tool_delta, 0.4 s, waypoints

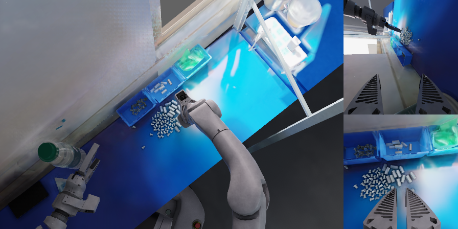R 50 1348 300, -13 97 21, 82 -1 57, 26. L -282 1243 125, 35 37 86, -16 93 -33, 119. Camera 1393, 0 98 22, 100 0 0

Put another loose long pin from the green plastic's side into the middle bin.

R507495521501499499496
